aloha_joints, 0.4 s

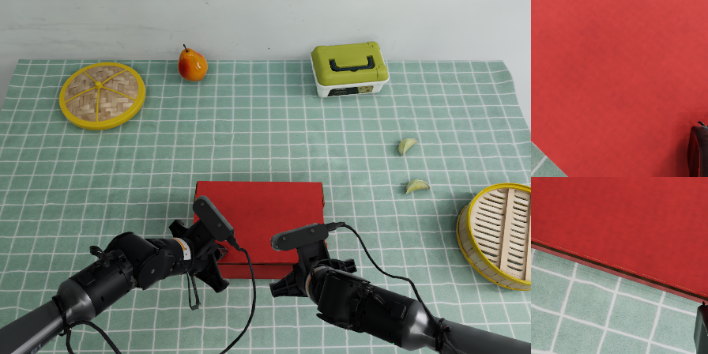R joints 61 79 -50 -24 48 58, 201 -74 120, 41 13 -90, 29 -96 0, 0. L joints -39 75 -45 -12 33 21, 233 78 125, 32 -41 -85, -78 -62 1, 0. Camera 0 -3 851, 47 0 -88, 0 -100 0
[-0.682, 1.305, -0.793, -0.203, 0.583, 0.362, 0.00, 1.061, 1.387, -0.865, -0.418, 0.836, 1.004, 0.00]

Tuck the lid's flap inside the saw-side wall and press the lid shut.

[-0.687, 1.320, -0.772, -0.205, 0.526, 0.361, 0.00, 1.108, 1.345, -0.865, -0.415, 0.900, 1.034, 0.00]
